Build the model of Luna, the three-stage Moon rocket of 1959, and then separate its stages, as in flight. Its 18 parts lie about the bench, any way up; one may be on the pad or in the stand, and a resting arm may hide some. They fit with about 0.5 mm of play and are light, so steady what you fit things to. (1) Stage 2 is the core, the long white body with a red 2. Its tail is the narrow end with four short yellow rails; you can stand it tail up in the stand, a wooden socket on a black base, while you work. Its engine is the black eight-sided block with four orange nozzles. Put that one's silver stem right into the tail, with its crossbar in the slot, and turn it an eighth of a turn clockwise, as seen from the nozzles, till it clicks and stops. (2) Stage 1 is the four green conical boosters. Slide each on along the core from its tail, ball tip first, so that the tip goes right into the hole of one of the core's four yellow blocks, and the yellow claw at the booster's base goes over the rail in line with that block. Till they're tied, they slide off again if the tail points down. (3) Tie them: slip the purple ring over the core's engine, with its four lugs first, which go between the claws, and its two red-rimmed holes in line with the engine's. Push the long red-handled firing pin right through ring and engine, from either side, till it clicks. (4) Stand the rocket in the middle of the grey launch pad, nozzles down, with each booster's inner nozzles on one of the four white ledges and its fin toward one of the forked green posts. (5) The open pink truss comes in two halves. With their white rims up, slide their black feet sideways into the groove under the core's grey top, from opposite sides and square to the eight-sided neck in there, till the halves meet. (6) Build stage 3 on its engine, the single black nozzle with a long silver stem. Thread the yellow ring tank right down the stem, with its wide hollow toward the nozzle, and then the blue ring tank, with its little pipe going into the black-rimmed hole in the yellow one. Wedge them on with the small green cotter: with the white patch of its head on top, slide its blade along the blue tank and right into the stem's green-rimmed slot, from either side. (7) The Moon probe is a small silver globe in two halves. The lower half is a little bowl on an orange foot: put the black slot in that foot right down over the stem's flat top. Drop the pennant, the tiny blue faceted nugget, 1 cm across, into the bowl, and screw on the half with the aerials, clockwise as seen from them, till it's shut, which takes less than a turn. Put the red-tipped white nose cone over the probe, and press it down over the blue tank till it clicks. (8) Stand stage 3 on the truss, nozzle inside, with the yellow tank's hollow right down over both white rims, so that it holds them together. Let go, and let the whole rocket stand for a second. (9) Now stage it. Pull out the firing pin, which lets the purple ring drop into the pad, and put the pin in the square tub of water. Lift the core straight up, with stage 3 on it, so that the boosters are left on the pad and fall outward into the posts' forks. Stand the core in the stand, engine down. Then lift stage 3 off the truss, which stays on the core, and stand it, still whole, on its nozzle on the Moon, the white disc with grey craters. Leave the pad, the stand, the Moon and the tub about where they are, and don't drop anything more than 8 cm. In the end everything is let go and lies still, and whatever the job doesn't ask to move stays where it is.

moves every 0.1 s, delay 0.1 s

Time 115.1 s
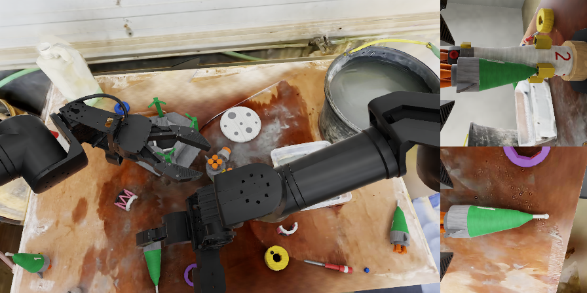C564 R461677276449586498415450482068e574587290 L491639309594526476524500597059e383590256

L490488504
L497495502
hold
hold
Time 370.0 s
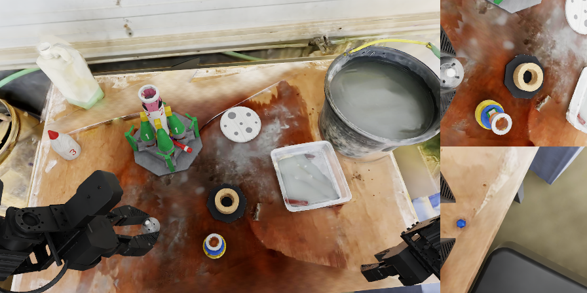C564 R586681262500600500415500448038e633575224 L463649277539589525558498418036e367584225

L503517492501496499490
L502514494501497499490
L502511494501498499490
L501508496500498499490
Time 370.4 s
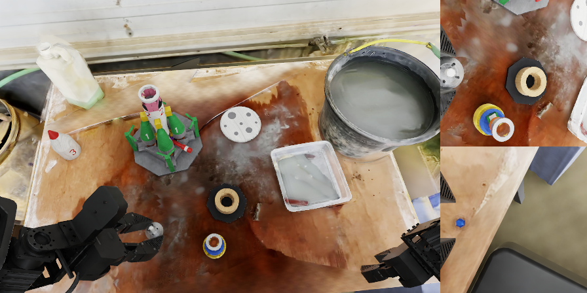C564 R586681262500600501415500447038e633574224 L464655276538588530562500422036e367586222

L502507497500498499490
L501506498
L501506496501498500490
L502506497
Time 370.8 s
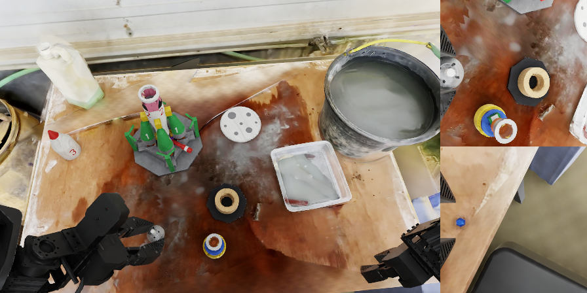C564 R586681262500600501415500447038e633574224 L464658275537587531564500423036e367587220

L502505497
L501502499
hold
hold
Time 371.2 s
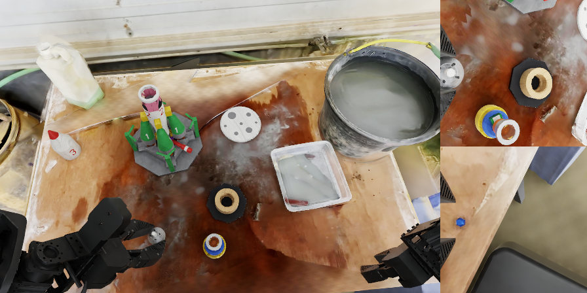C564 R585681262500600501415500447038e633574224 L464660274537587532565500424036e366587220

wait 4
R500508499
R500514498
R497515495
R498509496
R499508497
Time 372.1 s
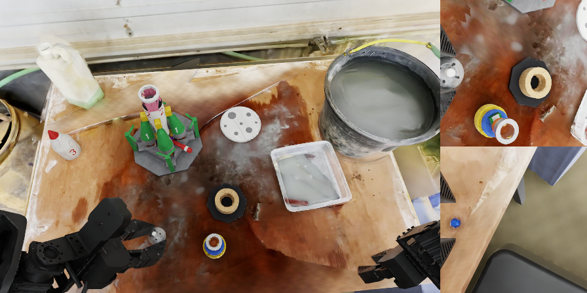C564 R586686261500600501415501447038e633575225 L464660274537587532565500424036e366587220

R499509499
R498509499
R499508499
R499508498
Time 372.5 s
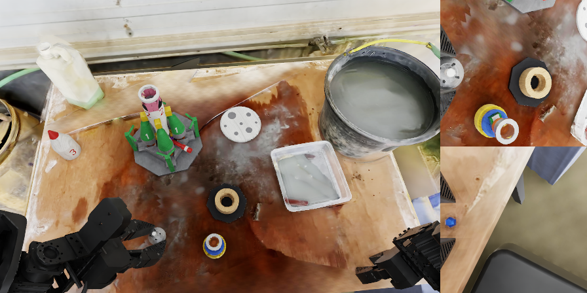C564 R586689261500600501415501447038e633577225 L464660274537587532565500424036e366587220

R499506498
R498505498
R499504499
R499503499499500500463
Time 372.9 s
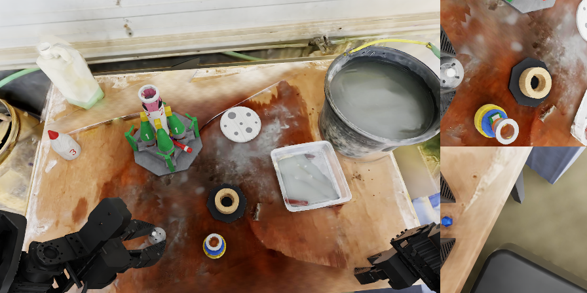C564 R586691261500600501415501447038e633577226 L464660274537587532565500424036e366587220

R499502500499500500463
R499500499499500501472
R497499498499500501491
R499498500500500500491
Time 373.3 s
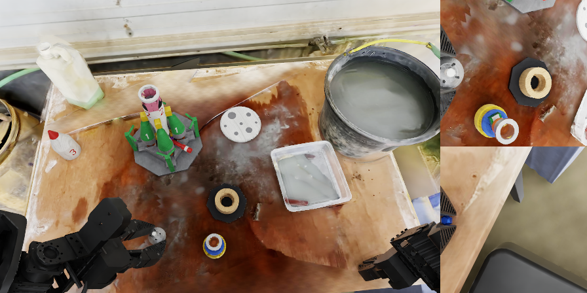C564 R586690261500600501415500447011e633577226 L464660274537587532565500424036e366587220

R499499500500500500491
hold
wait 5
R500488500
R500475500
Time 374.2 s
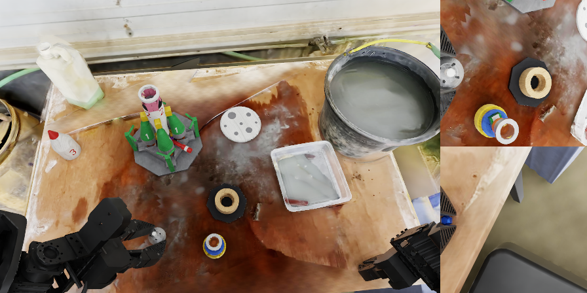C564 R585689260500600500415500447011e632577226 L464660274537587532565500424036e366587220

R490474508501501500491
R477479513
R476487512500501501491
R475489512500502501491
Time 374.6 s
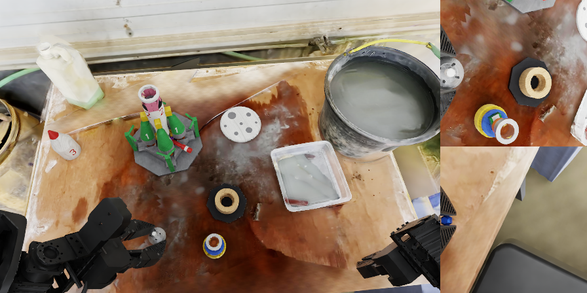C564 R580680262500600500414500449011e632578228 L464660274537587532565500424036e366587220

R471489512501503500491
R466489512
R466489510500502501491
R465489511500503501491
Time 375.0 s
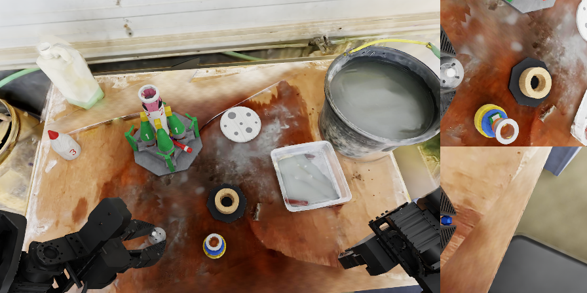C564 R568675266500600501412501452011e631584236 L464660274537587532565500424036e366587220

R466488511500503500491
R479493507
R478494506500501501491
R472491507500503500491
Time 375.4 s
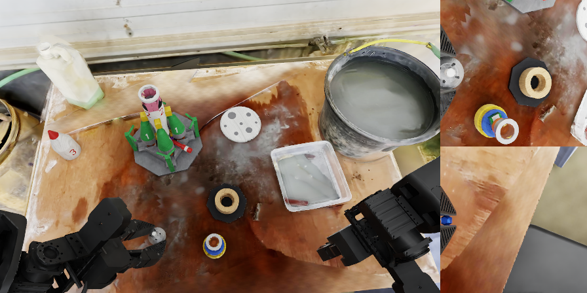C564 R557671270501600500410501455011e627591244 L464660274537587532565500424036e366587220

R464489508500503501491
R478494505
R478494505501501501491
R472491507500503500491
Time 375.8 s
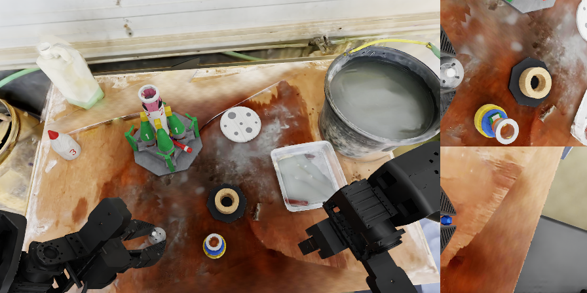C564 R546668272500600501409501459011e623597251 L464660274537587532565500424036e366587220

R464489507500503501491
R478494505
R478494504500502500491e488496520
R471492506500504500491e482494527
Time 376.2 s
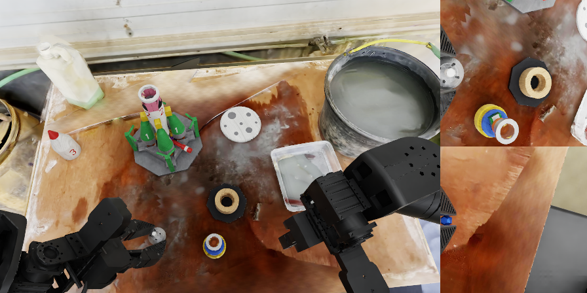C564 R536665274500600500407500464011e616601259 L464660274537587532565500424036e366587220

R465490509501504500491
R479494505
R478495503500502500491
R471493505500505500491e479490525
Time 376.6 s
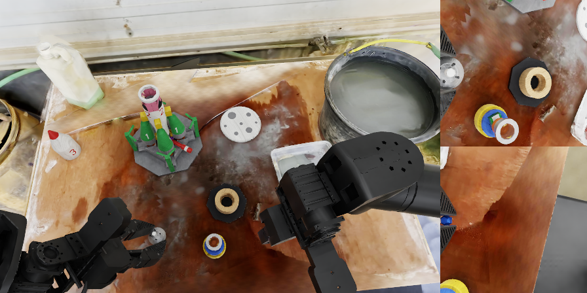C564 R525662276501600501405501469011e609600268 L464660274537587532565500424036e366587220

R463492506500505501491e474486529
R480494507
R479496504500503500491
R471495504500506500491
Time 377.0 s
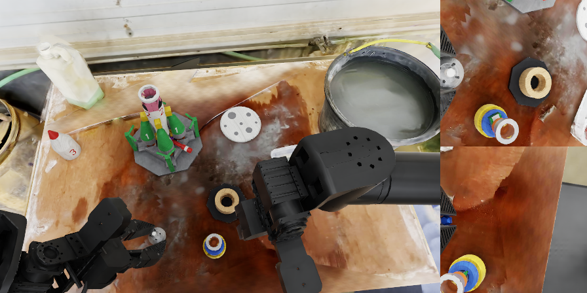C564 R514659278500600501403500475011e600597276 L464660274537587532565500424036e366587220

R467495503500505500491e472485523
R478496503500503500491e481478517
R485498504501504499491
R484500502501505500491
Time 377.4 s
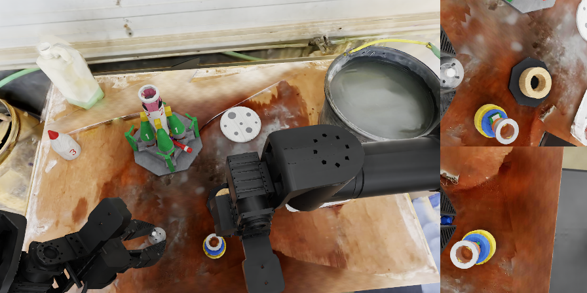C564 R504657278500600500402500482011e592593283 L464660274537587532565500424036e366587220

R484501500500504500491e484487510
R487501500500504500491e487481510
R491500503501503499491
R492500501500502499491
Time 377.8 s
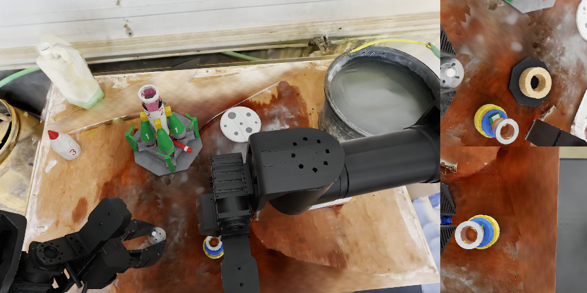C564 R498658278500600500401500488011e586589286 L464660274537587532565500424036e366587220

R492500500500502500491
R492501500500502500491e492485505
R492501500500502500491e491481505
R495500503
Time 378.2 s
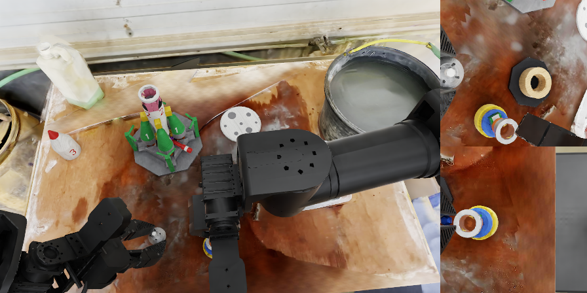C564 R494658277500600500400500491011e583587288 L464660274537587532565500424036e366587220

R498500502
hold
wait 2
R500505495
R500510489
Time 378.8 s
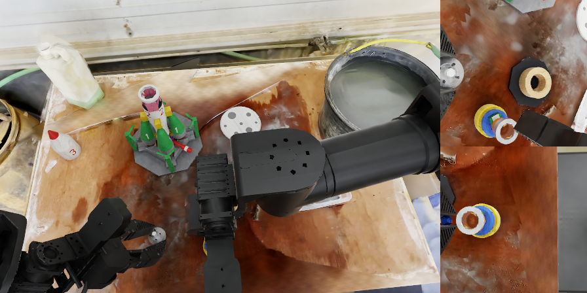C564 R494658278500600500400500492011e581584288 L464660274537587532565500424036e366587220

R501512488
R501511491e498497501
R500509495e498494501
R501506498
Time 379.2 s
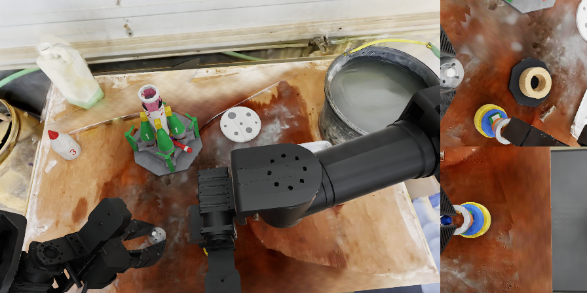C564 R494662274500600500400500492011e581585288 L464660274537587532565500424036e366587220

R500504499
hold
R500500500500501500517
R500500500500501500517
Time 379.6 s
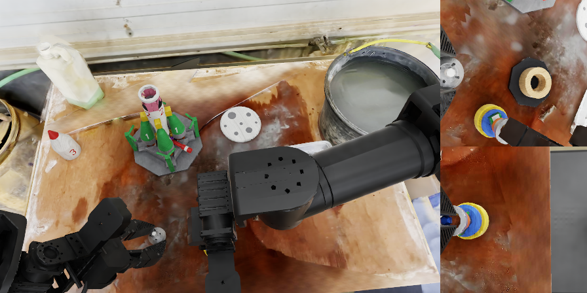C564 R494663274501600500400501492012e581584289 L464660274537587532565500424036e366587220

R500500499500500500513
R500500499500500500506
hold
hold
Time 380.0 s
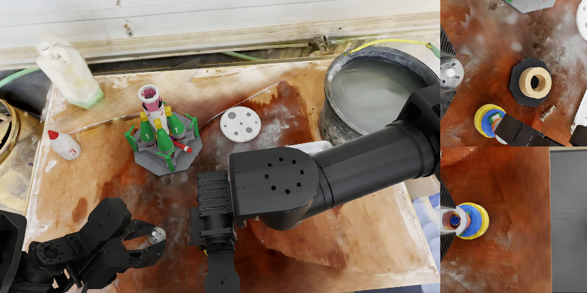C564 R494663274501600500400501492026e581584289 L464660274537587532565500424036e366587220

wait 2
R500490501
R500480500
R499475502
R500474502
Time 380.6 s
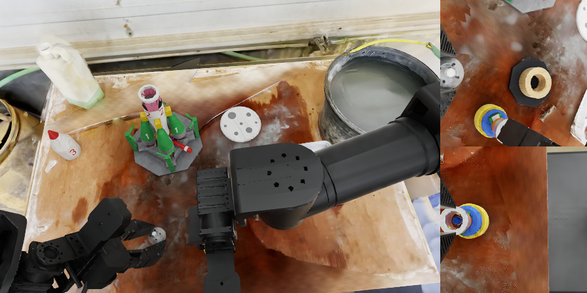C564 R494659273501600500400501492026e581582289 L464660274537587532565500424036e366587220

R500484502e501485500
R500494502e500489500
R501499502
hold
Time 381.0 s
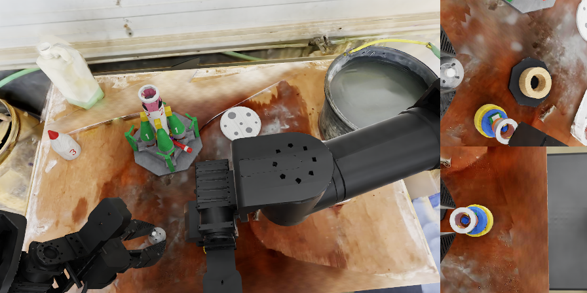C564 R494653274500600500400500493026e581578288 L464660274537587532565500424036e366587220

hold
hold
R497500503496505505534
R494500507491509510534
R497501508490510510526 L514500494
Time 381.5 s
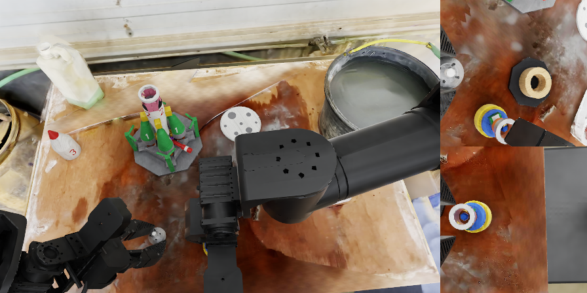C564 R493653274496600496400496496042e583579288 L464660274537587532565500424036e367588221

R499502506492509508510 L527500488
R499502504493509507500 L535501482
R499503504492509507500 L534501483500502499490
R499503504492508508500 L534501483
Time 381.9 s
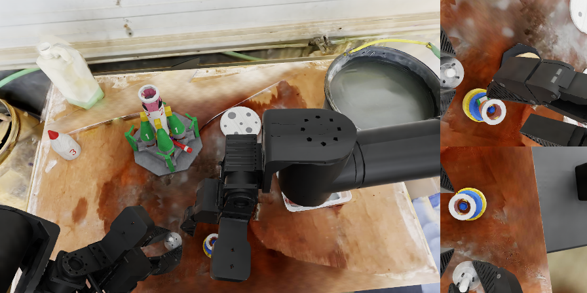C564 R491654276483597485402484510059e592584284 L475659271537587533566501425036e370589232

R500504504493509508500 L534501482499502500490
R501505504491511509500 L521501488
R502506503489512510500 L507501494
R503507503489513510500
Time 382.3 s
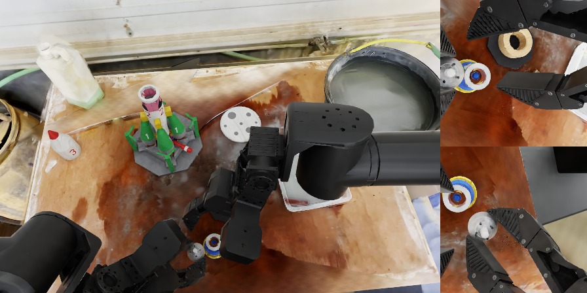C564 R490655277468592476407474525059e599588279 L485659266538587532564500423036e375592244

R503508502490513510500
R504508501490513511500
R505509501489513511500
R506510500489513510500
